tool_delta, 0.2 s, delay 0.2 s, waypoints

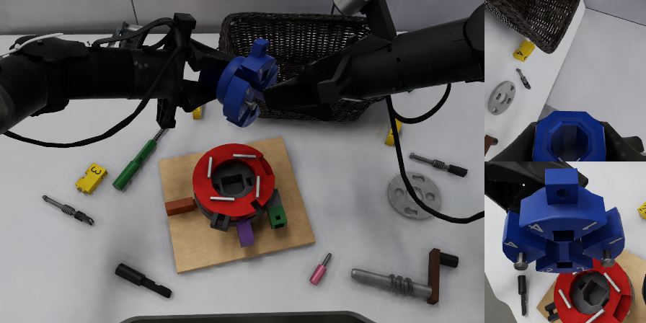R 65 419 342, -81 55 21, 51 46 73, 99. L -18 455 388, 85 39 35, 24 -88 40, 32. Camera 698, 1 87 50, 100 -1 0

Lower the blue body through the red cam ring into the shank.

R504501532500500500501 L500500500500501501468
